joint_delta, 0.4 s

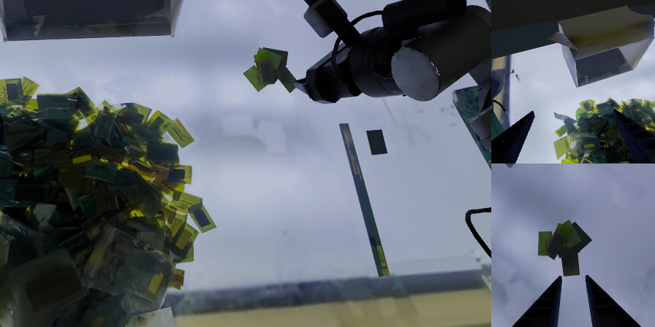R joints -48 -34 32 -73 -51 67 -95, 511 -159 41, 36 27 -89, 56 -83 -3, 32. L joints -4 29 24 -127 47 73 103, 445 320 227, 81 -21 -55, -27 -96 -3, 103. Camera 159 193 847, 26 -27 -93, -15 -96 24

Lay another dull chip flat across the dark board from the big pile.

R477517505552480487444499
